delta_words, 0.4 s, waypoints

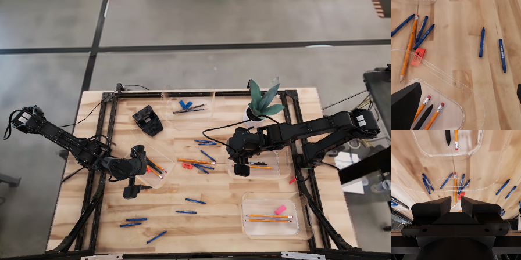R 127 902 303, -51 86 4, -10 -1 -99, 16. L -179 856 211, 69 73 -5, -5 -3 -100, 79. Camera 1033, -2 91 42, 100 2 0

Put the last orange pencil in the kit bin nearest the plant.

R left 75 down 60 away 8 tipnear 2 cw 1 tipright 24 open 1 L right 0 open 1
